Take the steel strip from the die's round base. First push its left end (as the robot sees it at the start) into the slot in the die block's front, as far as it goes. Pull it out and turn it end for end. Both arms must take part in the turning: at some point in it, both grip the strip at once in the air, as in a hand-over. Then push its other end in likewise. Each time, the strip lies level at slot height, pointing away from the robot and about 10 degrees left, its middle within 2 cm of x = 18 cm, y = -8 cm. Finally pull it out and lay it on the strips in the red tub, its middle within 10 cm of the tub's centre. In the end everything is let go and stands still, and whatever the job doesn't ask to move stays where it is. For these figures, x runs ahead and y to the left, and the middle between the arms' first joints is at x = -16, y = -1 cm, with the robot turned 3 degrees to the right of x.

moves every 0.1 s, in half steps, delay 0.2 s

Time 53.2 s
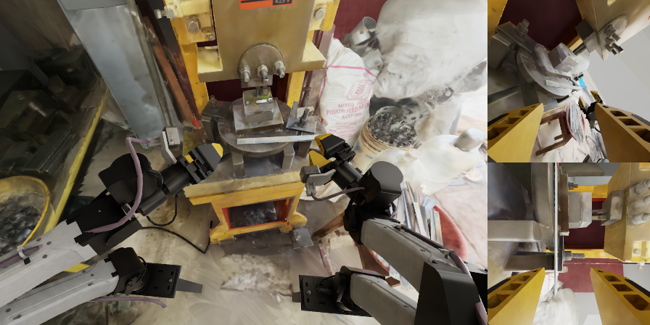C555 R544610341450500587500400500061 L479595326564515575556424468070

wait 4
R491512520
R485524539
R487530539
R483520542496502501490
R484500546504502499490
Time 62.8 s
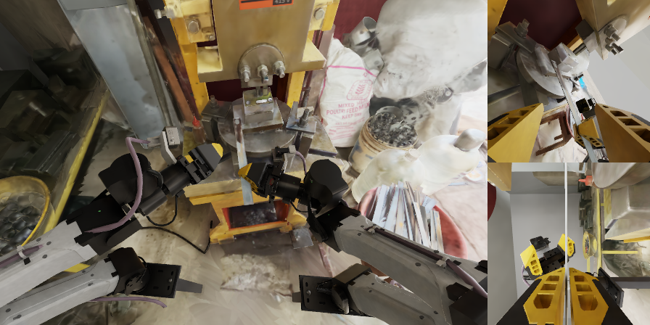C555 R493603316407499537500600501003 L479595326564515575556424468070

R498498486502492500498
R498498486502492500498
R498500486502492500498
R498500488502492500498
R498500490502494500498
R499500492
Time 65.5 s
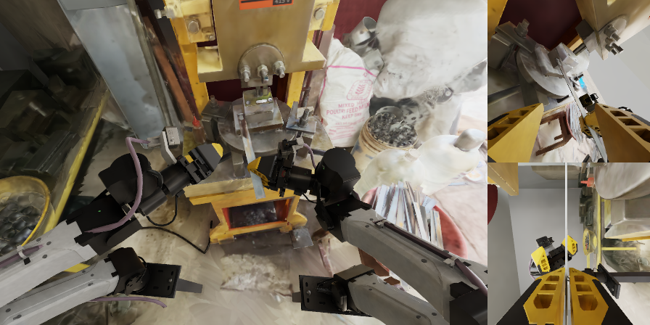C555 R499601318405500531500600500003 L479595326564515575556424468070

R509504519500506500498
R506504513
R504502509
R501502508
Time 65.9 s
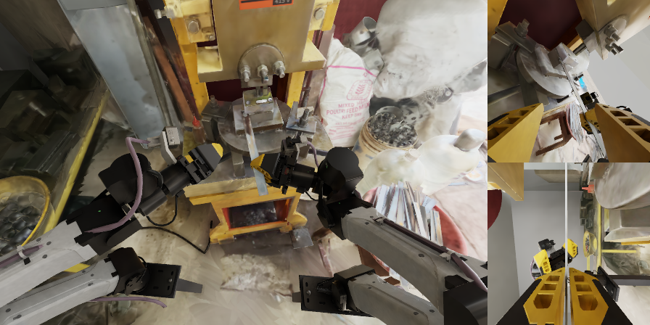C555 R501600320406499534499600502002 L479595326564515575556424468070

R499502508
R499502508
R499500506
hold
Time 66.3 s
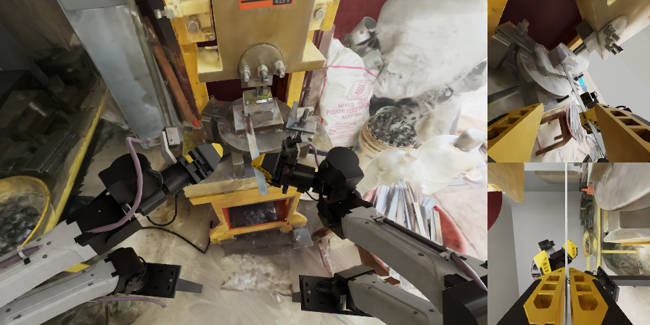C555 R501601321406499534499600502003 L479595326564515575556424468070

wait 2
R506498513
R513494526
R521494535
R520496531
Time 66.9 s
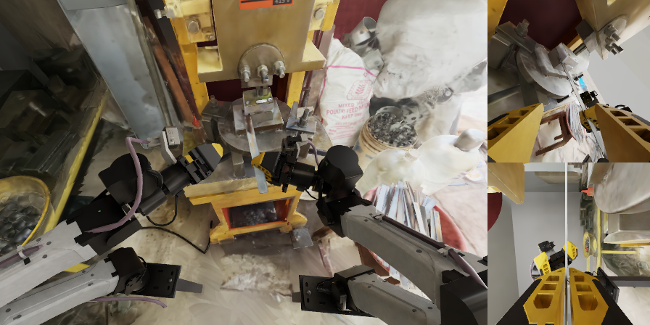C555 R502600323406499535499600502003 L479595326564515575556424468070

R513498516
R508498509500494500498
R508498509500492500498
R508498511500494500498
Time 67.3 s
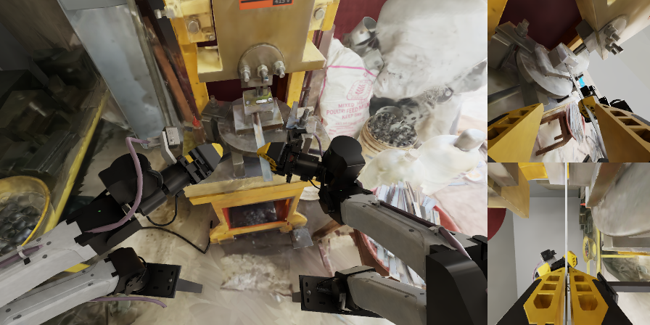C555 R505600329407499538500600502002 L479595326564515575556424468070

R508500509
R505500505
R505500505
R503500508
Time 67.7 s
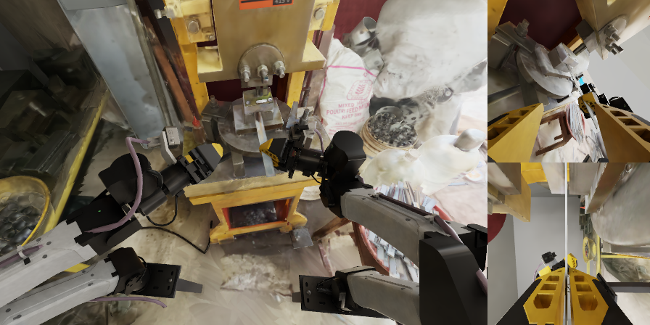C555 R507600332407499537500600501003 L479595326564515575556424468070

R501500508
R499500508
R497498509
R496498509
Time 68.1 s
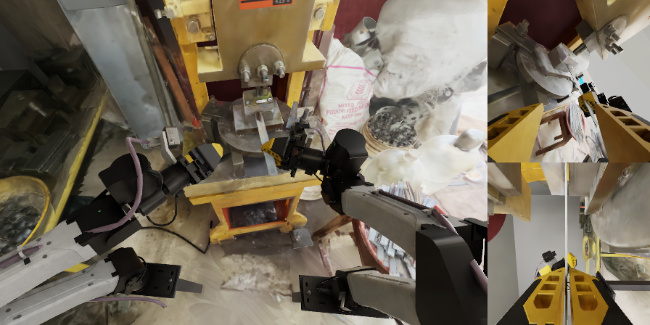C555 R508600332406499535499600502003 L479595326564515575556424468070

R496498509
R497498509
R497498509
R497498509
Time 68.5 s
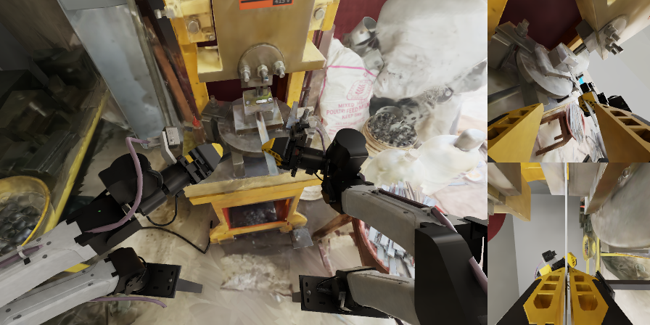C555 R508600332406499534500600502003 L479595326564515575556424468070

R496498509
R496498509
R496498509
R497498509
R497498509
R497498509
R502500498500498500498
R507502484
R507502472
R509504460
R509506448
R507506440
R508506433
R508506430
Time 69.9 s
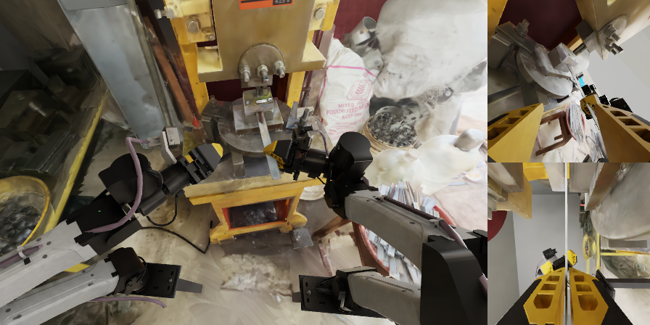C555 R509600329406499535499600501002 L479595326564515575556424468070

R509508425
R508508421
R504508412502494500498
R499506405504494499498
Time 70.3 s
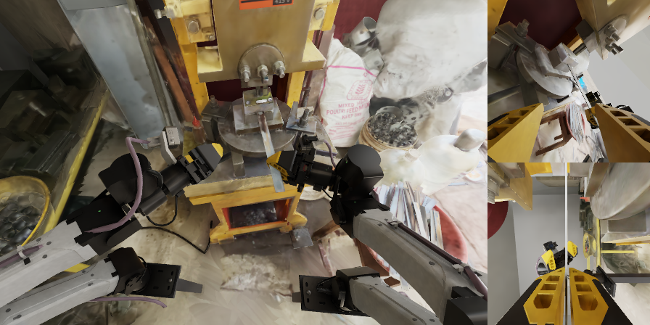C555 R511599320407499536499600500002 L479595326564515575556424468070

R497510403502494500498
R495520407496494499498
R493526436538496483498
R494526467584498469498
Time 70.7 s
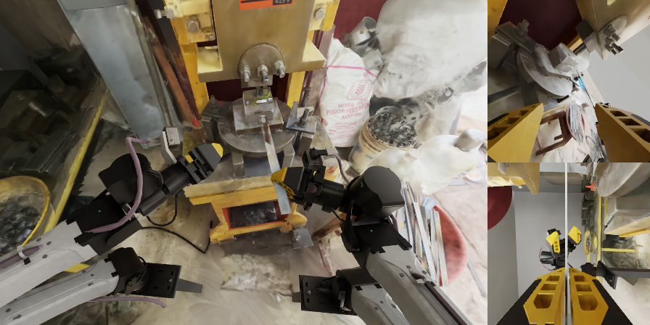C555 R512596306406498535499600504002 L479595326564515575556424468070

R496532491618502454498 L503498483493512497500
R497536496633504449498 L506498466484524493500
R497534496643504446498 L510494453478534490500
R497532494647504445498 L511484449475540484500
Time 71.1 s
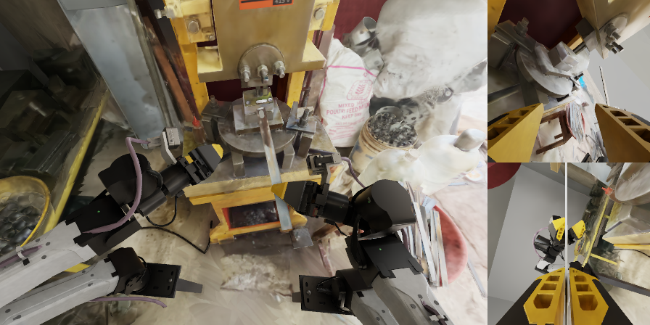C555 R512595300406496533512589544003 L479596325566517573555423468070

R497532494648504445498 L515474447474544480500
R497532494650504444498 L518466442476546478500
R495532495650504442498 L519468438476546480500
R495532493650504442498 L516472434474546480500
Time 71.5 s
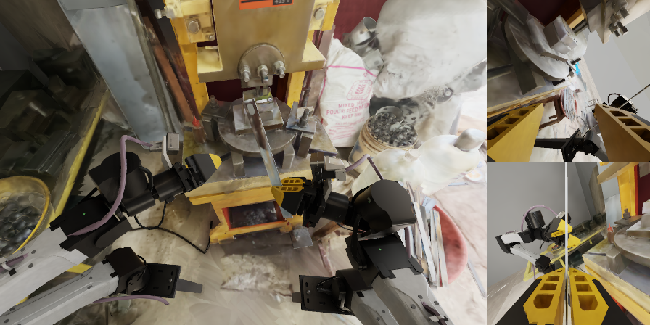C555 R511595300406496534531530590003 L479598318578523558547417470070

R497532492650504442498 L515470434474546480500
R497532494648504445498 L513470435472546481500
R497532494648504443498 L513470435472548483500
R497534494646504443498 L511470435472548483500
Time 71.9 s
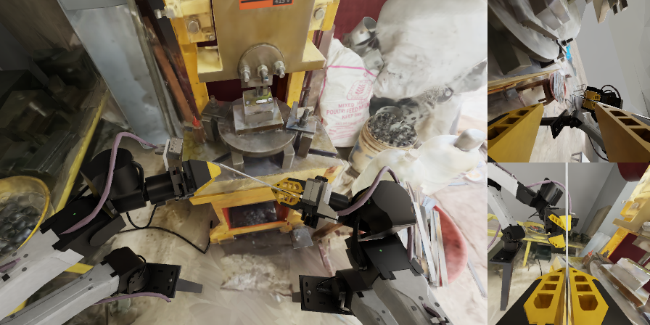C555 R511595300406496533531449581003 L481597309590523537534410473070

R486530511614498457498 L509472437474544482500
R477526520580492469498 L506474444475540484500
R474530527543490480498 L504478453477534488500
R482518513524492487498 L503482469484524491500
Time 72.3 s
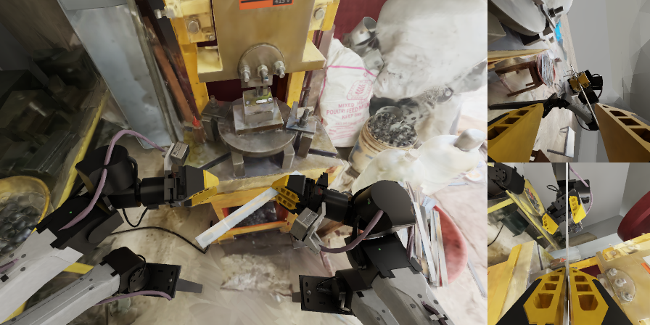C555 R511596301405496532513404525003 L483594300597519515521405478070

R483500507521492492498 L502482475486518492500
R483494505517490493498 L501484482489516494500
R483496507513490494498 L499488484489514494500
R485500505511490496498 L499488486489514496500
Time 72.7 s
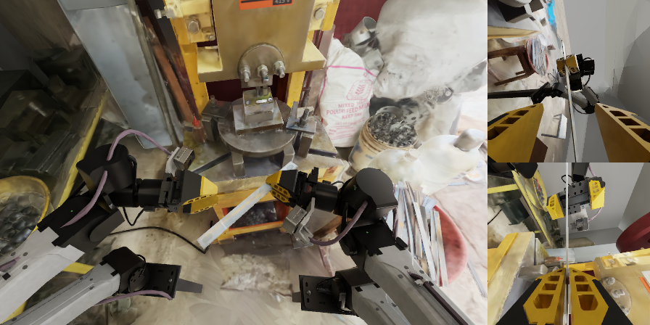C555 R508598306405498530505401509003 L483593295599515501515403483070

R484502503511490496498 L499490486489512496500
R482500501509488496498 L500492488489512496500
R484500499508488497498 L498492488489510496500
R487500494506490497498 L499496492489508498500
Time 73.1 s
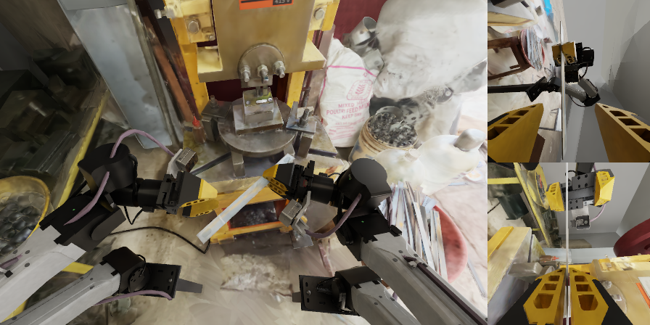C555 R507598309404499528502400502003 L484592292599513494512402486070

R490500488502490500498 L497498496492504499500
R491500485500490500498 L498500500494502499500
R491504485496492501498
R491504485496492501498
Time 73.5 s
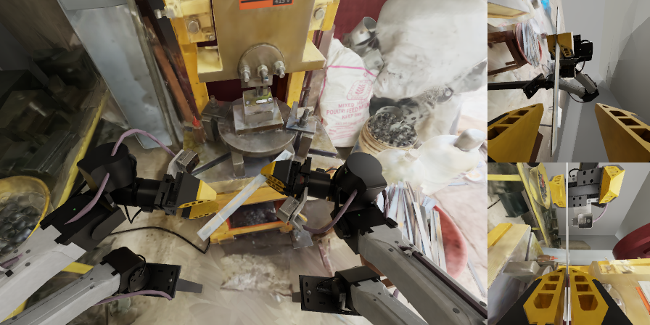C555 R506598311404499527500400498003 L484591291599512490510401488070

R491504485496492501498
R494504489494494501498 L498502502
R497504492494496501498
R499504494
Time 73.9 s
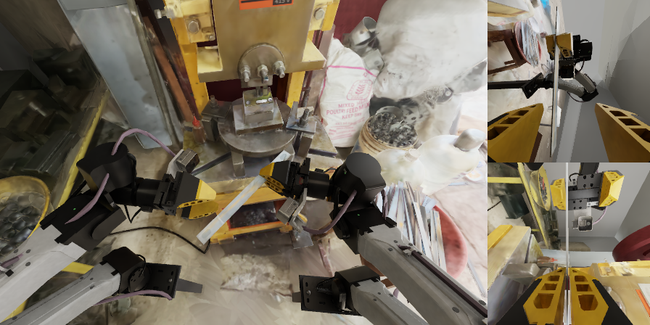C555 R505598310403499525500400498003 L484591291599511490510401489070

R499504496
R500504498
hold
hold
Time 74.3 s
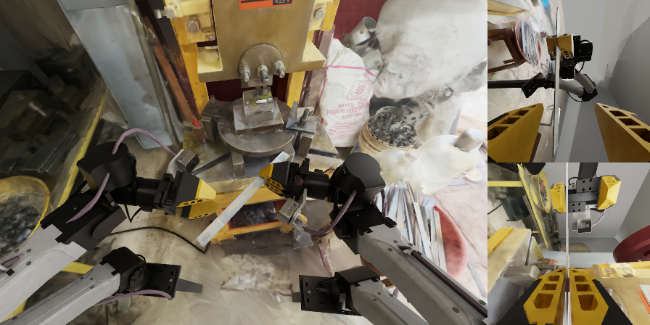C555 R505598309403499524500400499003 L484591291599511490510401490070

hold
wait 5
L516510501492500491500
L532522498485500484500
L528528497474500492500
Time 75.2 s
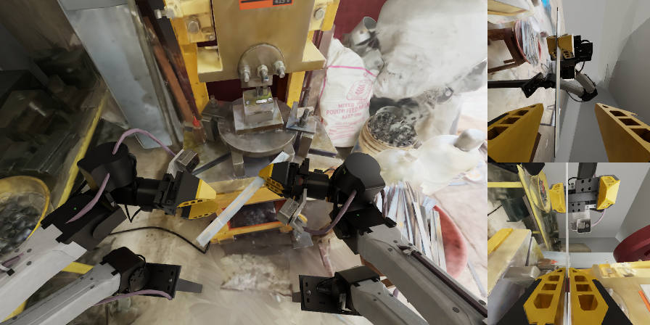C555 R505598309403499524501400500003 L484591291599509490508401488070

L532532496467498500500
L535516500477496498500
L536514499483496497500
L525512502486496499500
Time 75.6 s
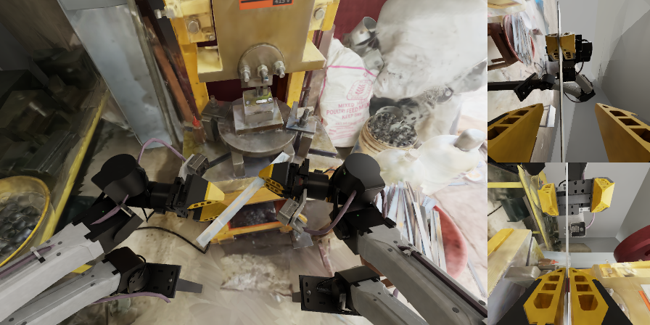C555 R505598309403499524501400500003 L488595291599502487501400494070

L521510504490496502475
L521504502494496501475
L522502498498496500488
L522498498
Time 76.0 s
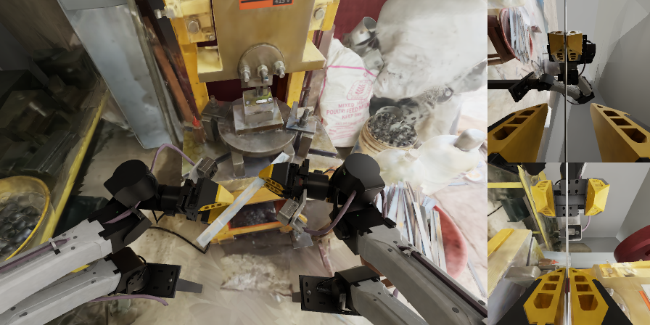C555 R505598309403499524501400500003 L492597291599501487501400499052

L522498500
L523498502
L518496501
L513492502
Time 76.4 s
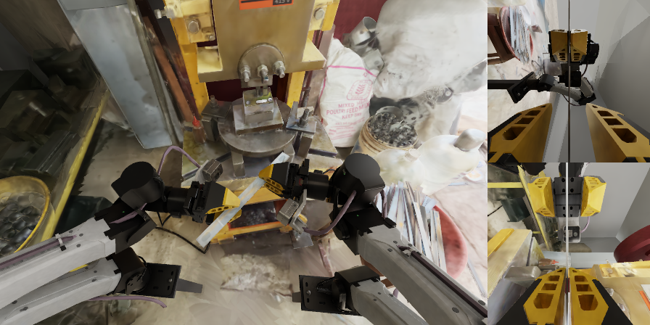C555 R505598309403499524501400500003 L495598290599501487502400500046

L508490501
L508490501
L508490499
L506490499
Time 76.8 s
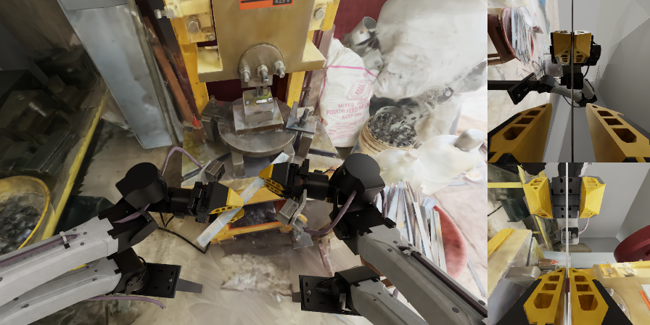C555 R505598309403499524501400500003 L496599291599502488502400500046

L504488499
L504488499
L502490500
L502490502
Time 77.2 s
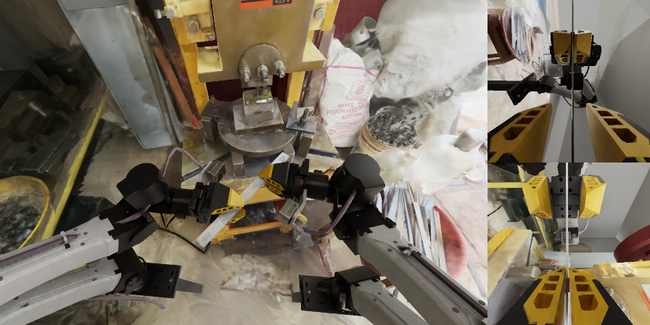C555 R505598309403499524501400500003 L497599290599502489502400501046

L500490500
L500492500
hold
hold
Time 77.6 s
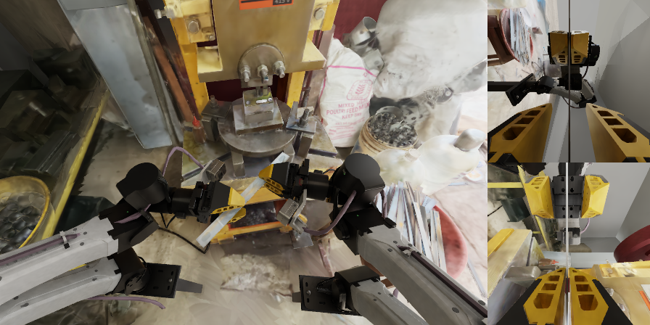C555 R505598309403499524501400500003 L497598290599501489501400500046

hold
hold
L500500498500502500460
L500500500500502500460
L500500500500502500478
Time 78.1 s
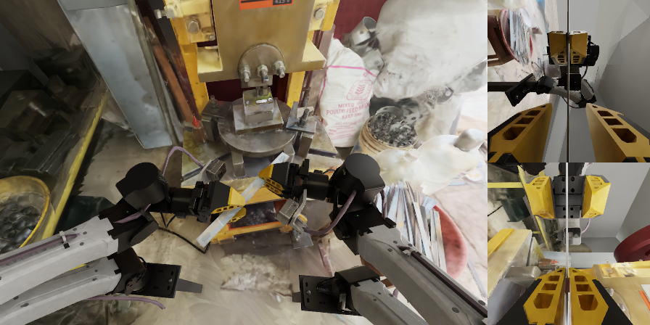C555 R505598309403499524501400500003 L497598290599501489501400500034

hold
hold
hold
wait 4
R500500500500500498528
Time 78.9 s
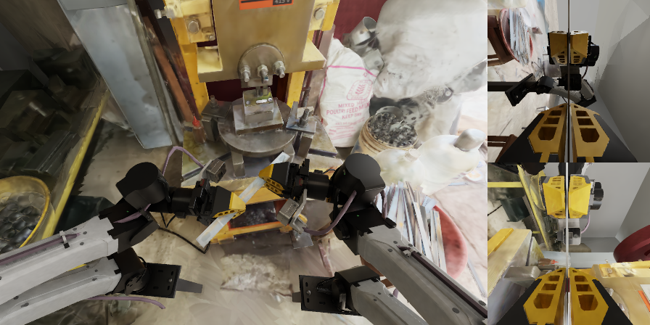C555 R505598309403499524501400500003 L497598291599501489501400500002

R500500500500500498528
R500496500502500500518
R500494500
R500494500 L498496500
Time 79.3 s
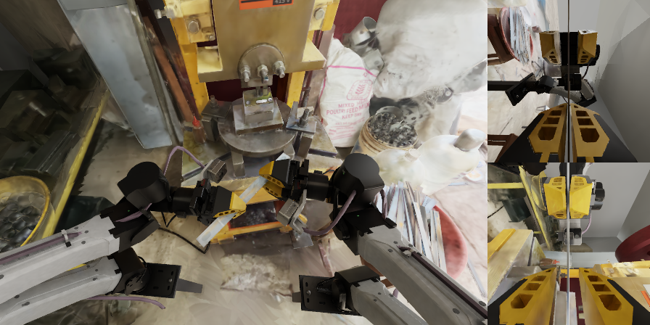C555 R505599309403500524500400501029 L497598291599502488502400500002

R500496500
R530494499500502500540
R559494499496502499540
R568496496496502499520
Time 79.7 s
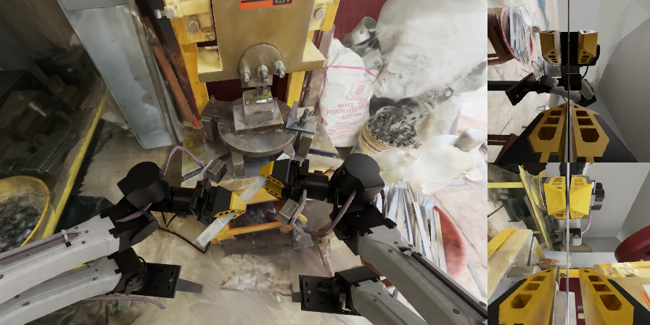C555 R505599309403500524500400500040 L497598290599502488502400500002

R567490508488502500500 L501498514500484498498
R565482525482504499500 L503500528500470498498
R549476526486502501500 L504504532500468498498
R544464539492506499500 L505514540498462500498
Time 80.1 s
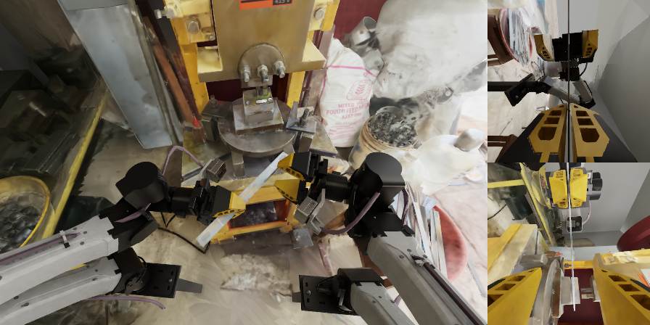C555 R516600311405503530500400510070 L497597291600500490500400499002

R546470551484510499500 L504522546494456503498
R544468553487512498500 L504524542494460503498
R547466557489514496500 L500528545494456503498
R552468562483516497500 L501532549494452503498
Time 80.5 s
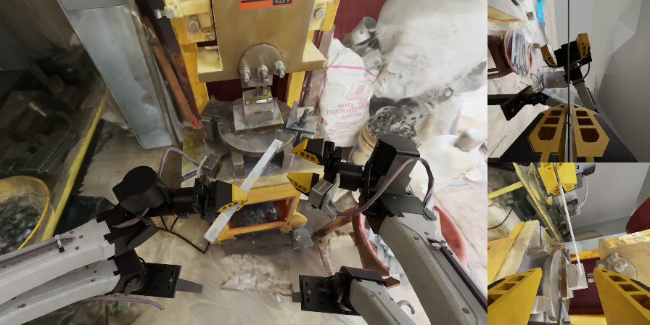C555 R524597317406508534501403526070 L499595295600498506498400498002

R548468560489514496500 L498534545495456505498
R550472564489518494500 L497534549495454505498
R555474567481520495500 L496536554495452505498
R552478564483518495500 L496538547495456505498
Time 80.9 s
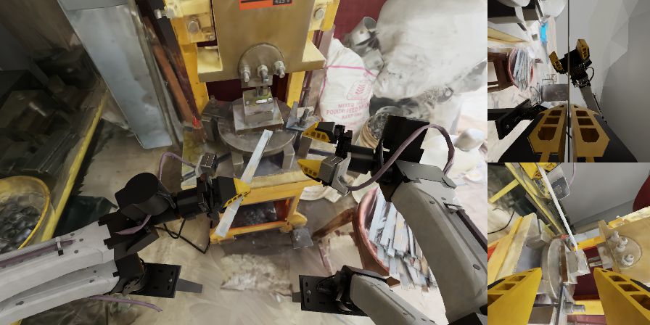C555 R530594326409513539504408540070 L500594300597497525497400497002

R555480567481520493500 L495540550495454505498
R555480565479520494500 L495540550495454507498
R554480563481520495500 L494542546493456507498
R538486542489514496500 L493538552495456507498
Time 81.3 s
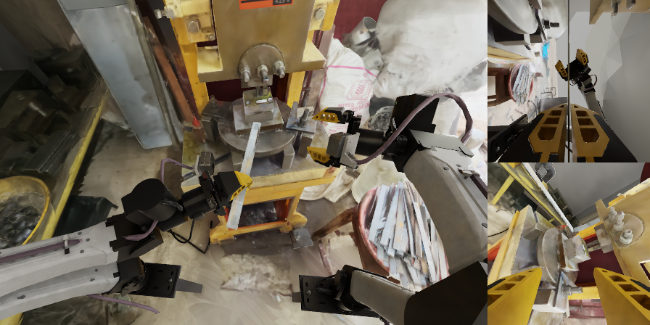C555 R537591335413521544506415553070 L501595306590495542496400497002

R525494524493510497500 L492528556497456505498
R516494511496506501500 L492526548497464505498
R514494510496504501500 L493516542499474504498
R512494510 L494508536500482502498
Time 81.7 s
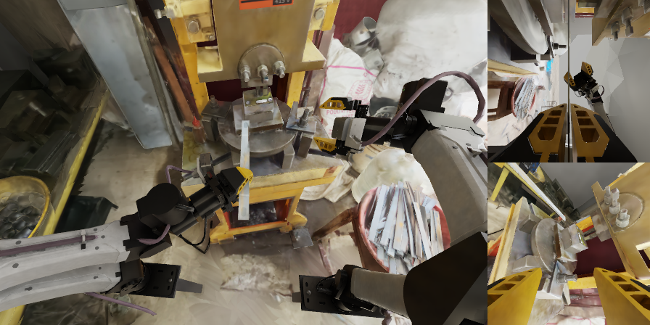C555 R541590340416526548507418557070 L501599312581498559499400499002

R512494510 L497508531500488502498
R509496506 L497510529501490504498
R507498503 L495512529501490504498
R502498502 L495510529500490502498
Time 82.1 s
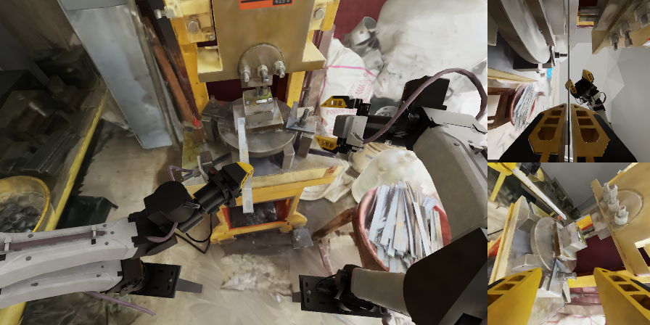C555 R543590341416526548508418557070 L501599316577498564499400499003

L497510529501492504498
L496512525501494504498
L497510517501494504498
L498510511
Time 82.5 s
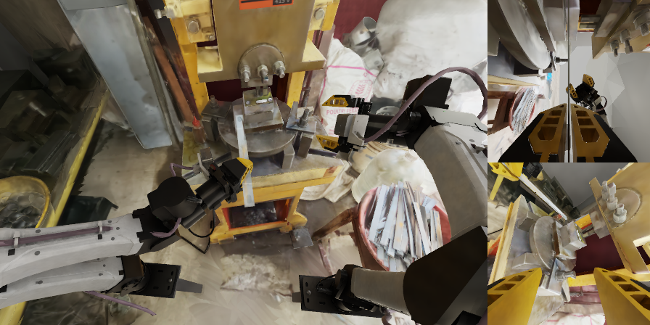C555 R543589342417526549508419557070 L501599320574498567499400499003

L499510508
L499510508
L497512509
L497510507
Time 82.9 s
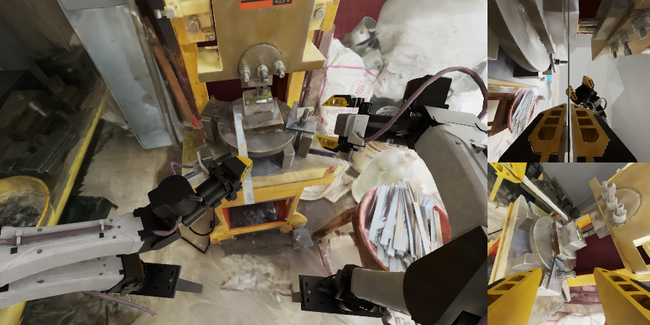C555 R543589342417526549508419558070 L501599321574498567499400498003

L497506505
L497504505
L496504503
L498502502
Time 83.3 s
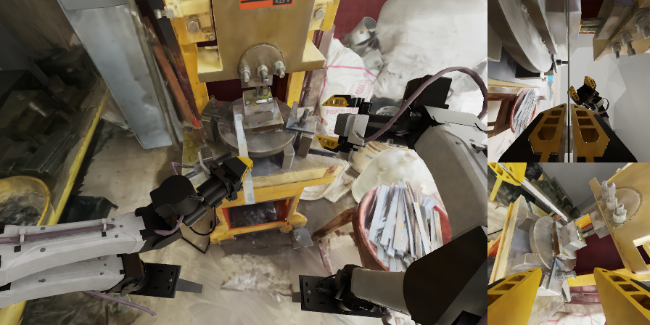C555 R543589342417526549508419558070 L501600321574499568500400498003

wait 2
L504500513498496500498
L509498527498494500498
L511494526500494498498
L511492516
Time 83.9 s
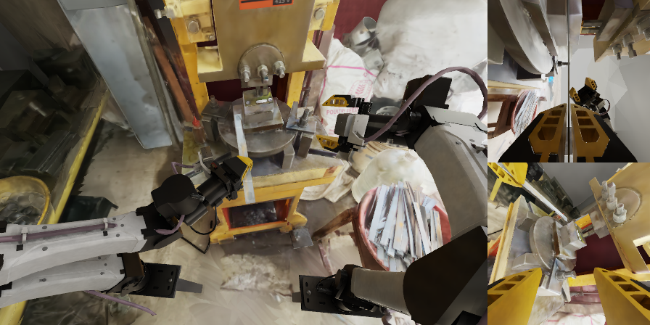C555 R543589342417526549508419558070 L501601323573500569501400499003

L509494506
L509496504
L507496505
L507496503
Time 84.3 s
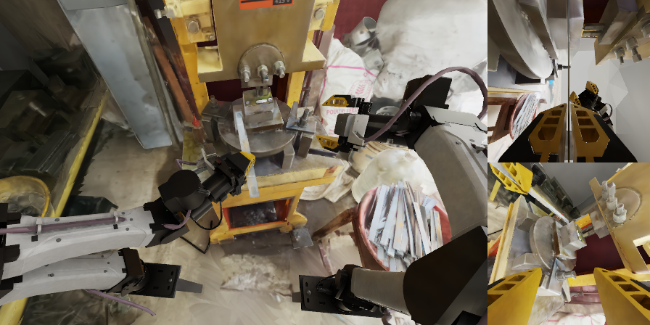C555 R543589342417526549508419558070 L502601325571500570501400498002

L507496503
L507498503
L505498505
L505498505
